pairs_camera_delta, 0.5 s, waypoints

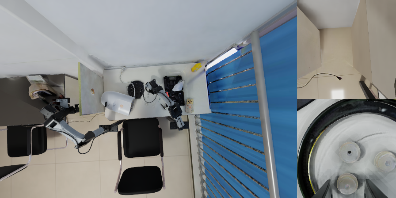R 34 -113 1196, -27 -9 96, 50 -86 6, 32. L -632 51 892, -1 -44 90, 100 -4 -1, 98. Camera 1207, -1 -5 -100

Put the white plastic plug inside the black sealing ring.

R: position x=-7 y=+14 z=-58 rotation rx=+0.5 ry=-0.1 rz=+0.1 grip=+6 | L: position x=+0 y=+0 z=+0
